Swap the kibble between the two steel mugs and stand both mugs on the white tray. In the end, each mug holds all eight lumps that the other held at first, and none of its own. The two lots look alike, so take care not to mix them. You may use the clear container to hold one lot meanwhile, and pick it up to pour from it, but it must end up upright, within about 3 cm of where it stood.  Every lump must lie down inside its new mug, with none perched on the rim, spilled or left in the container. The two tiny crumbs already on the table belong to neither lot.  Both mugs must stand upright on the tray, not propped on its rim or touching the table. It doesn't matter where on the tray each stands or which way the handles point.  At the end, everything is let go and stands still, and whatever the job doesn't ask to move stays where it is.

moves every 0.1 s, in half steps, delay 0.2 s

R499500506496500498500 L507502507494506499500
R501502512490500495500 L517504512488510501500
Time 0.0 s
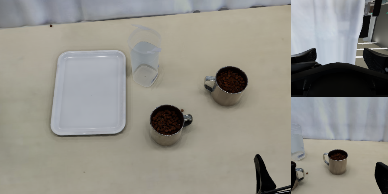C562 R560656303482516597598498518100 L413647293486500599401500486100

R500504528483502492500 L536508523478520502500
R500500542481502488500 L549510532472528504500
R499502554483502487500 L563518542469534505500
R499508560485502487500 L568524544471536506500
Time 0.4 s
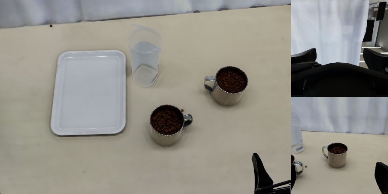C562 R559659306483527595598496519100 L417648296495510599400499495100

R500504546493500489500 L551516533482526504500
R500506546497498490500 L553514533490526503500
R502510548497496488500 L561518535490528505500
R502512550497496488500 L563518536492528505500
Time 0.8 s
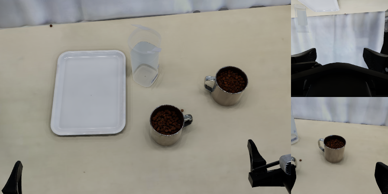C562 R559662313486536592598493518100 L426654301511525596401497512100

R502514552497492492500 L567520536494530503500
R501516554497490494500 L571524538494530503500
R499520556496486496500 L573526538494532501500
R497522556498482498500 L575528539496534500500
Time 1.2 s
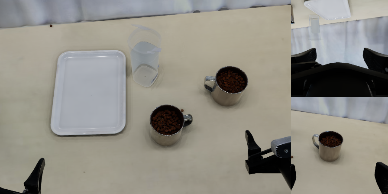C562 R561667321487542590597487520100 L437660307524533591404495528100

R501524554498482500500 L579528537496534498500
R502524552500482502500 L577528537498532498500
R504528552498478502500 L575530537498532498500
R504528552500476504500 L577532537500534498500
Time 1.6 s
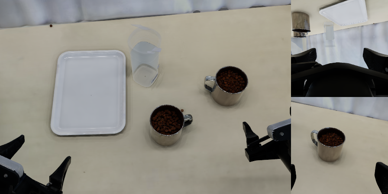C562 R562673329480547586595487529100 L448667312540538583411496545100

R504526549500474502500 L575532533500534498500
R504528547502472504500 L575532533502536496500
R506530547502470504500 L575534533502536496500
R506528543502472504500 L572532530502534496500
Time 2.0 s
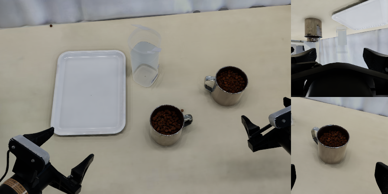C562 R563679337469548582591491540100 L460675318554541573420497560100

R507528541503470506500 L572534530503534494500
R507530541503470506500 L574536530505536492500
R505526537503470506500 L572534528505534492500
R501526534503470508500 L574534526505536492500
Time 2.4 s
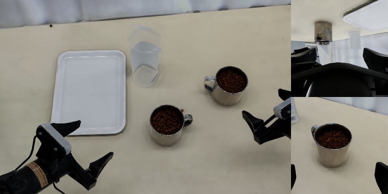C562 R565685344455547576584494554100 L471682323567541562433499574100

R499526532503470508500 L576534527507536493500
R499524530503472510500 L572532522505534490500
R494516524503474510500 L565526518505530490500
R491510515501476508500 L557518515505524492500
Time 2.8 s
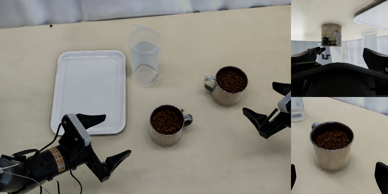C562 R565690349441544568574496567100 L483688328579537549448499585100

R489506511501480508500 L549512512505520492500
R491506507501484506500 L541510510503518492500
R494504505501488506500 L534508507501514492500
R494502505502490504500 L526506504501510494500
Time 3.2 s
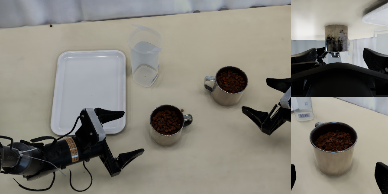C562 R564692352433542561566498575100 L490692330585534540458498591100

R491502507502494504500 L522504504500508496500
R489502507 L522502504498504496500
R487504509 L524502504
R485502511 L524504504
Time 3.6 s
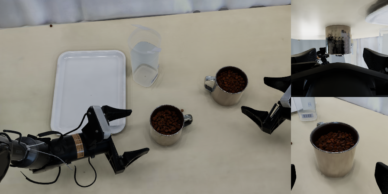C562 R563693352430541559564499577100 L494693331588532536463498593100

R489502513 L520506506498502498500
R493500511 L511504507
R497500508 L508504505
R499498506 L506504503
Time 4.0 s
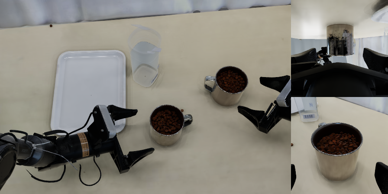C562 R561694353429540558564500577100 L496693332588531535464498593100

R500498504 L504504502
R500500504 L504504502
R500500504 L504504502
R500498504 L502502502
L502502500
hold
